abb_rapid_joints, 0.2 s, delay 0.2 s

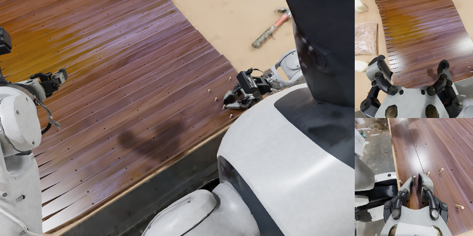R joints 30 -18 -69 -125 -37 -11 -13, 277 -113 46, 24 86 -46, 96 -27 0, 13. L joints 67 -22 -108 -122 11 12 -75, 453 348 341, 77 -21 -60, -26 -97 1, 120. Camera 10 274 807, 37 -26 -89, -56 -83 1
T_ROB_R: MoveAbsJ [29.6,-18.1,-68.6,-125.1,-37.0,-10.6,-13.3], vmax, fine, tool0;
T_ROB_R: g_MoveTo 12.7;
T_ROB_L: MoveAbsJ [66.6,-22.0,-107.6,-121.7,10.5,12.3,-75.4], vmax, fine, tool0;
T_ROB_L: g_MoveTo 120.2;

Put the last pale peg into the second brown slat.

T_ROB_R: MoveAbsJ [37.3,-22.1,-67.0,-131.4,-26.7,-8.4,6.4], vmax, fine, tool0;
T_ROB_R: g_MoveTo 11.8;
